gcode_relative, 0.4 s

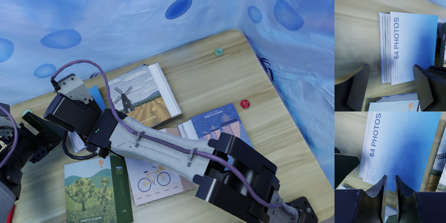R 412 122 74, 60 24 -76, 26 -96 -10, 13. L 425 217 62, 65 -41 -64, 4 -83 56, 71. Camera 149 -2 762, 30 -11 -95, -38 -93 -1

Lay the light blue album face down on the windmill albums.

T1 G91 G1 X7.0 Y-16.3 Z1.2 A-0.3 B1.3 C-6.0 S12.2
T2 G91 G1 X0.5 Y-11.4 Z-0.1 A-0.5 B1.3 C0.2 S72.5
